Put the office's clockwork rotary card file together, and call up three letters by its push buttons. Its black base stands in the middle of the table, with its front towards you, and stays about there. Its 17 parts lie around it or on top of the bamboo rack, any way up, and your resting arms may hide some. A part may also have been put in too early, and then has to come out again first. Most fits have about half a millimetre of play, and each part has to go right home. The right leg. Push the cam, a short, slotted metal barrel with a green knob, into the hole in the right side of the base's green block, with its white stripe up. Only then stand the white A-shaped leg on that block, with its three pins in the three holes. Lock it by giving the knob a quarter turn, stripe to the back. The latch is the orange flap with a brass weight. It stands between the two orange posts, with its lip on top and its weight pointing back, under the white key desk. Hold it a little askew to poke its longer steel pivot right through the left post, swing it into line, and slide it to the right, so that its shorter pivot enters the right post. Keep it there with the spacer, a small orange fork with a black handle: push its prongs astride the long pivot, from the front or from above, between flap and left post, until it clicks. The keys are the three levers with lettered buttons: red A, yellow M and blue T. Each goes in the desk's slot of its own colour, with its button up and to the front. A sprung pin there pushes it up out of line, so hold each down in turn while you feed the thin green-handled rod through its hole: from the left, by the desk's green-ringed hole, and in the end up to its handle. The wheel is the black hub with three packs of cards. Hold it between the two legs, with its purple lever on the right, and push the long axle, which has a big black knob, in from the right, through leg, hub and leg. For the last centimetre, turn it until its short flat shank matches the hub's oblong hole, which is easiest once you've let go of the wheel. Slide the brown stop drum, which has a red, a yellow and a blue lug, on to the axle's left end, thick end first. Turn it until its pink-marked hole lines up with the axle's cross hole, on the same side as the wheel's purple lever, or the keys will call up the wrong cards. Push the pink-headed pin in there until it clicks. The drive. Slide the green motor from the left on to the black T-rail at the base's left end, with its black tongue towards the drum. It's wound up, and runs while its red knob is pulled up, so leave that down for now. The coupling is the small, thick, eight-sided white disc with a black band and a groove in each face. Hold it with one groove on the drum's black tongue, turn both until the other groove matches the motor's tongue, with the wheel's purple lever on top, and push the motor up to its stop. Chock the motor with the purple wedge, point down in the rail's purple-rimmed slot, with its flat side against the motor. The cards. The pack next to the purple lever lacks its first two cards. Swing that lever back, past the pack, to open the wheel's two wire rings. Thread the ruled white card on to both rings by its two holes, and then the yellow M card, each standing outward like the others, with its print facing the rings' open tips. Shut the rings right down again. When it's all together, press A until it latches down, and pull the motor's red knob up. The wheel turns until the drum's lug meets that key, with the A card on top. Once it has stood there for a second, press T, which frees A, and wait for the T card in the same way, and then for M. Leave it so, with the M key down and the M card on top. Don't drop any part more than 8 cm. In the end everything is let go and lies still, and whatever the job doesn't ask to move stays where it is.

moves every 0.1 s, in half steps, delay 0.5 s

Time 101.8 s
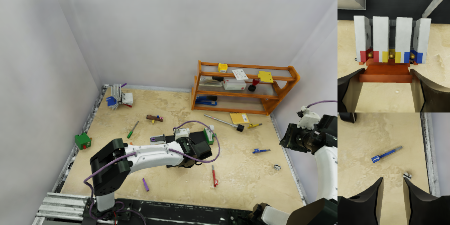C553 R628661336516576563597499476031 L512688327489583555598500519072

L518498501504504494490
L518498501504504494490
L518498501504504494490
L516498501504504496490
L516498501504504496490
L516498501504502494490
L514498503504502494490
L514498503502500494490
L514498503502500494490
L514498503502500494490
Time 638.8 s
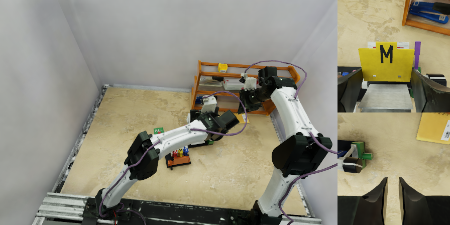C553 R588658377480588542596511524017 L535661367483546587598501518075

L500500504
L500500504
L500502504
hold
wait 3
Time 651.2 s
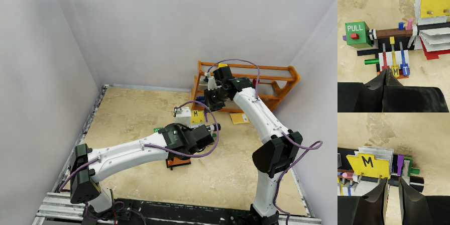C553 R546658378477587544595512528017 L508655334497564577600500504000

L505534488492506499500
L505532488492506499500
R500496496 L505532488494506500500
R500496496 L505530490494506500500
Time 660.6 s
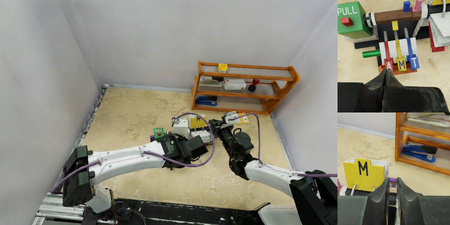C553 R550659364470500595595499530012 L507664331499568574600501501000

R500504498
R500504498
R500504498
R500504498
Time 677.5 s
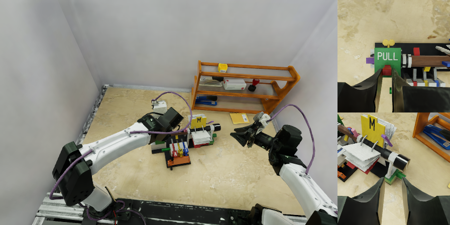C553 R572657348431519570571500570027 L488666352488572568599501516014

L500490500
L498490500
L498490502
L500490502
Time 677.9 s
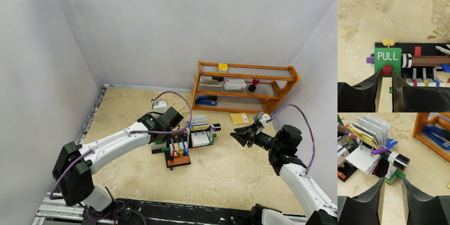C553 R572657348431519570571500570027 L488666352488572568599500517014

L500490500
L500490502
L500490502
L500490502
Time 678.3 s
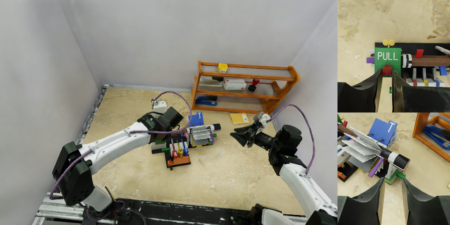C553 R572657348431519570571500570027 L488666352488572568599500517014

L500490502
L500496500
L500502500500500500490
L500502500500500500519
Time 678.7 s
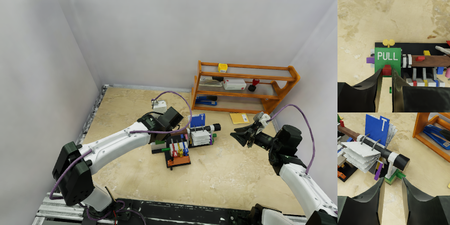C553 R572657348431519570571500570027 L488666352488572568599500517014

L500500500500500500519
L500500500500500500517
L500520500
L500542498492500507500
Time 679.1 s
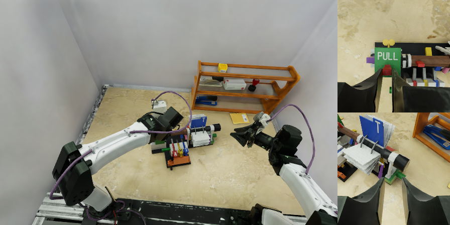C553 R572657348431519570571500570027 L488666352488572568599500517014

L502552498491500509500
L502550498492500507500
L498532478491498509500
L495506458491496509500
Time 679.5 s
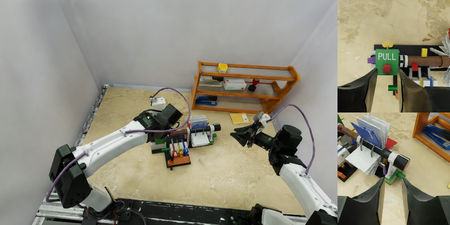C553 R572657348431519570571500570027 L488660352491570571599496517032

L508466451498498502500
L516442451502498496500
L512444469505498492500
L503458482505494492500
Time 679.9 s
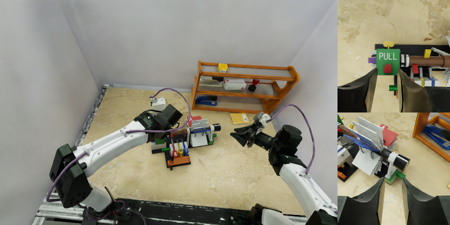C553 R572657348431519570571500570027 L488663352489571569599499517032

L491472493504494494500
L494476496504494494500
L498476498506496494500
L498474498506496494500
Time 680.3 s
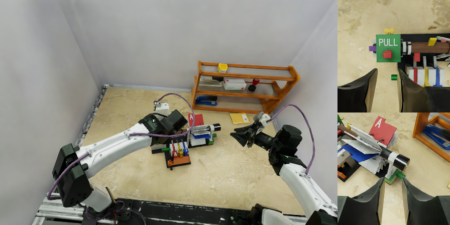C553 R572657348431519570571500570027 L490662345488573567599504514032

L500476500506496494500
L500480500504498494500
L502490500
hold
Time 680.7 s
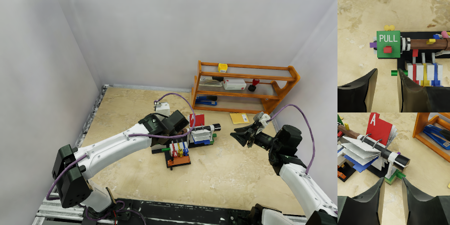C553 R572657348431519570571500570027 L490660344487573567599504515032

L502504500
L502504500
L502504500
L502504500
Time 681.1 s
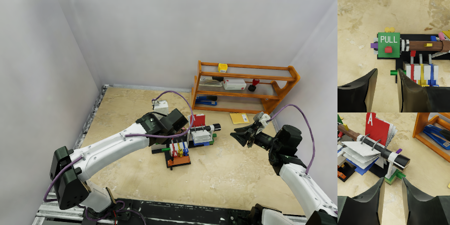C553 R572657348431519570571500570027 L489657344488572568599500517032

L502504500
L502504500
L502504500
L502504500
hold
L529512492502504500490
L557520484506506500490
L581528480508508497492
L564524491508504497500
L562520497510502495489
L566516495512502495489
L577518490512506495492
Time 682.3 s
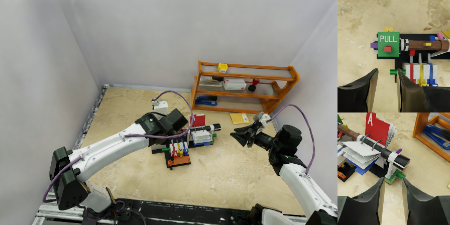C553 R572657348431519570571500570027 L492657342490572569599500514022

L569518491510506495500
L556518496508502497489
L544512501508500497489
L544510501510500495494
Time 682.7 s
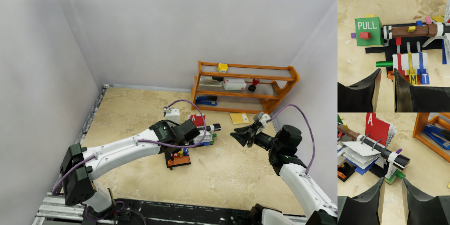C553 R572657348431519570571500570027 L501662338493572570600501509016

L538514497508502497500
L530512500506500498500
L526510502506500498500
L524508504506500498500
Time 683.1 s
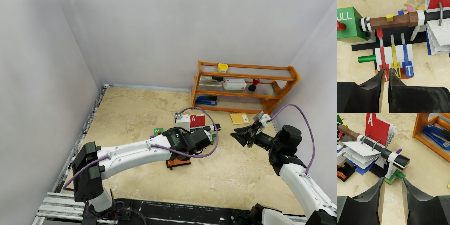C553 R572657348431519570571500570027 L511665335497570571600502503003

L522506504506500498500
L524506502506500498500
L524506504
L518506505
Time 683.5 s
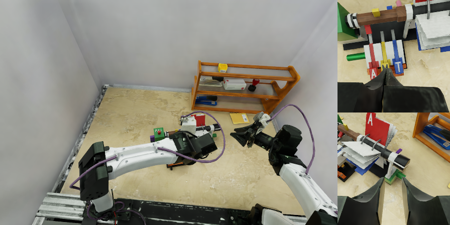C553 R572657348431519570571500570027 L516667333499569572600501500000

L513506507
L507502510506496500500
L507502510506496500500
L507502510504496500500
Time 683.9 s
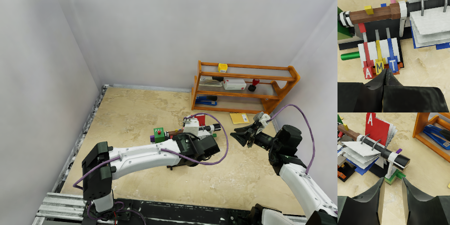C553 R572657348431519570571500570027 L519668332500569572600501498000

L505504508
L502504506
L500502504
hold
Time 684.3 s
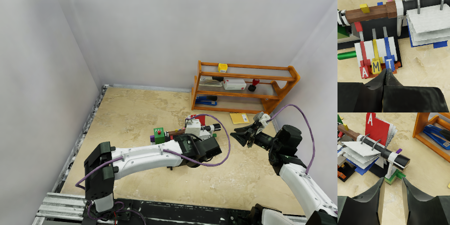C553 R572657348431519570571500570027 L519668332500569573600501498000

hold
hold
hold
hold
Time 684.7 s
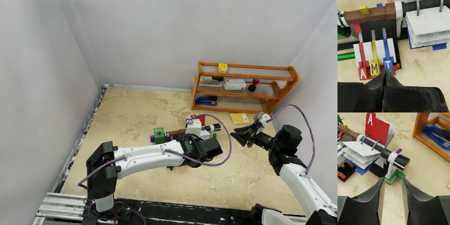C553 R572657348431519570571500570027 L520668333499568573600501500000

hold
hold
hold
hold
hold
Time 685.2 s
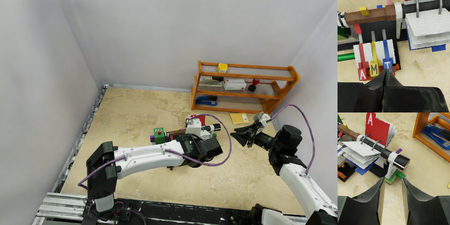C553 R572657348431519570571500570027 L520668333499567574600501500000

hold
hold
hold
hold
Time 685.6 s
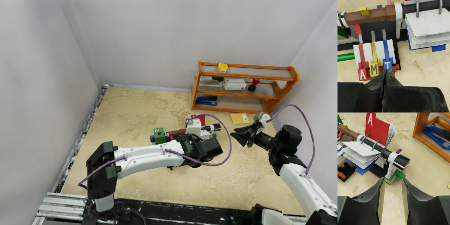C553 R572657348431519570571500570027 L520668333499567574600501500000

hold
hold
L500514502502500498500
L502526504
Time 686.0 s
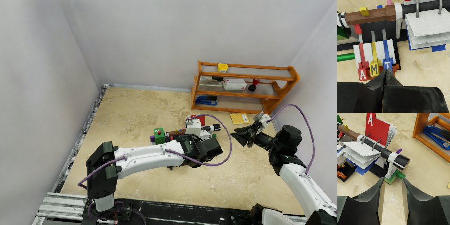C553 R572657348431519570571500570027 L520668333499567574600501500000

L502526504
L500526500
L500524496
L498522494
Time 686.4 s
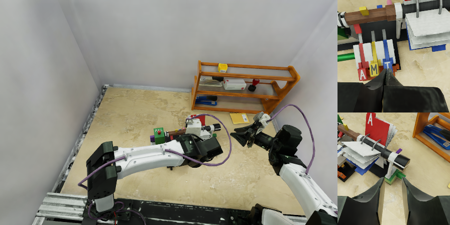C553 R572657348431519570571500570027 L520668333499567574600501500000

L495524492
L495526490
L495528488
L493532485
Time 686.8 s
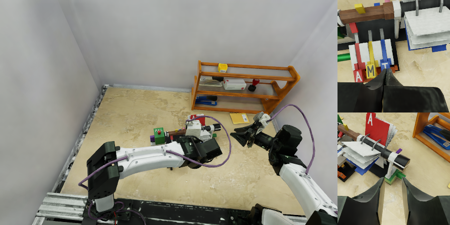C553 R572657348431519570571500570027 L521671333501567574600499500000

L493536483494500504500
L490538481492502505500
L491534483492502507500
L491528487492502505500
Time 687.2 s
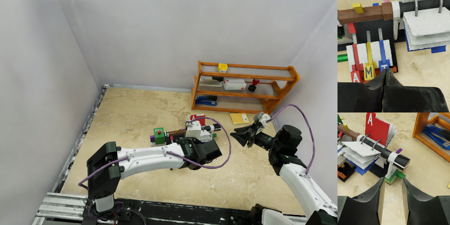C553 R572657348431519570571500570027 L522672334501565576600498500000

L493524488492502505500
L493522488492502505500
L493522488492502505500
L493520488494502504500
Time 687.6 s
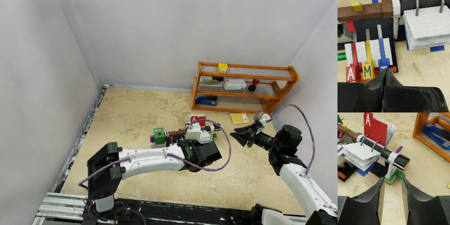C553 R572657348431519570571500570027 L521674333501565576600498501000

L493518490494502504500
L493518490494502504500
L493518490494502504500
L493518490494502504500
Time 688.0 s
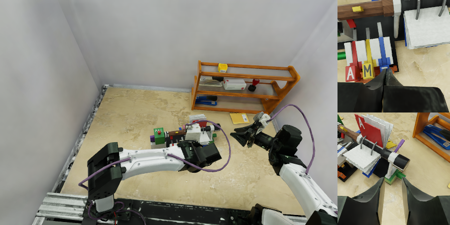C553 R572657348431519570571500570027 L521675332501565576600499501000

L493518490492500505500
L493518490492502505500
L493518490492502505500
L493518490492502505500
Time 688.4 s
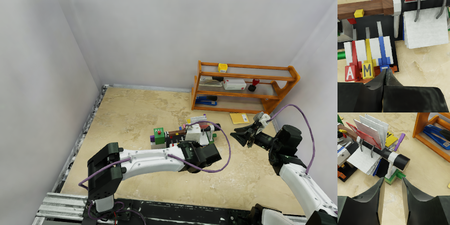C553 R572657348431519570571500570027 L521675332500565576600499501000

L493518490492502505500
L493518490492502505500
L493518490492502505500
L493518490492502505500
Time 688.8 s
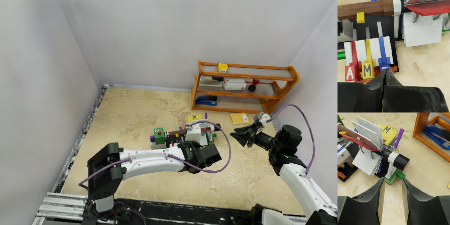C553 R572657348431519570571500570027 L521675332500564577600499501000

L490502495492502505500
L488488497490502507500
L480474500492502507500
L476462500492502505500
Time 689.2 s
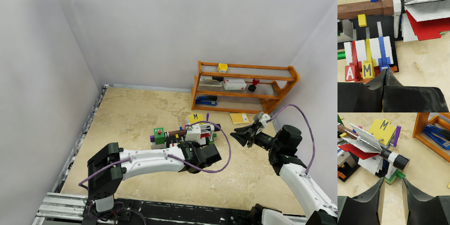C553 R572657348431519570571500570027 L521675332500564577600499501000

L472458502
L468456504
L466454505
L466454507
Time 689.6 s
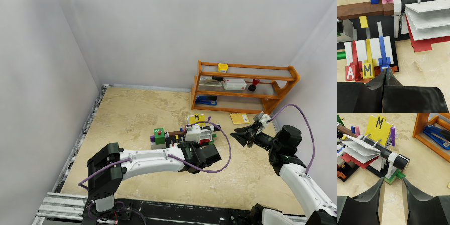C553 R572657348431519570571500570027 L521675332500566575600500500000

L466456505
L468456506
L473458508
L473460510
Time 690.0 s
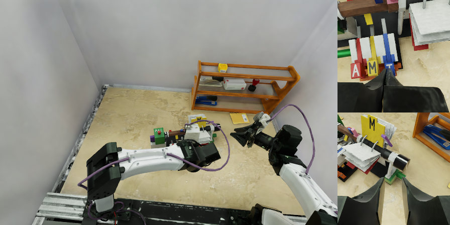C553 R572657348431519570571500570027 L519674331499568574600501500000

L475462510506498500500
L475462512506498502500
L475462512506498502500
L475462512506498502500
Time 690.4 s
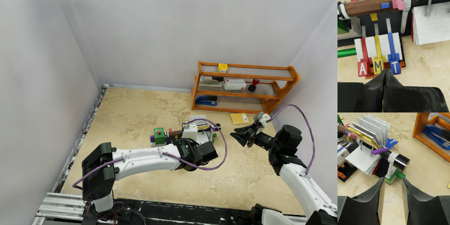C553 R572657348431519570571500570027 L517673331500569572600500499000

L475464512506498502500
L479472512506498504500
L489484509506498504500
L508496501
